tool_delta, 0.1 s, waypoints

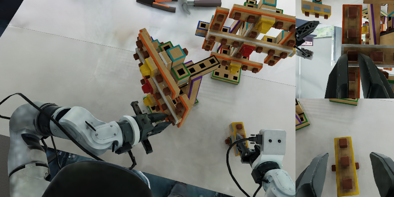R 275 584 127, 2 60 80, 100 1 -3, 55. L 43 493 148, 79 49 37, -43 0 90, 13. Camera 687, 0 92 38, 100 0 0

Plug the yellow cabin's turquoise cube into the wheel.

R489497504497490501501 L500500500500500500487
